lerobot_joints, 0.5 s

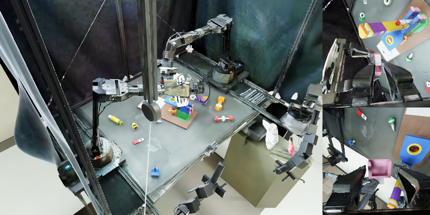R joints -11 11 -6 27 64 49, -4 30 232, -34 42 -84, 30 -80 -52, 59. L joints -28 11 0 52 78 -9, -46 22 243, 64 -42 -64, -56 31 -77, 11. Camera -682 661 1017, 54 -46 -71, -66 -75 0
{"right_j1.pos": -11.0, "right_j2.pos": 11.1, "right_j3.pos": -5.6, "right_j4.pos": 26.8, "right_j5.pos": 63.6, "right_j6.pos": 49.4, "right_grip.pos": 97, "left_j1.pos": -27.8, "left_j2.pos": 11.4, "left_j3.pos": -0.4, "left_j4.pos": 51.6, "left_j5.pos": 78.2, "left_j6.pos": -9.0, "left_grip.pos": 19}

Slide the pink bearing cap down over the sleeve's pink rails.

{"right_j1.pos": -12.6, "right_j2.pos": 7.4, "right_j3.pos": -6.7, "right_j4.pos": 26.4, "right_j5.pos": 69.0, "right_j6.pos": 49.1, "right_grip.pos": 100, "left_j1.pos": -27.8, "left_j2.pos": 11.4, "left_j3.pos": -0.5, "left_j4.pos": 51.7, "left_j5.pos": 78.2, "left_j6.pos": -9.0, "left_grip.pos": 0}
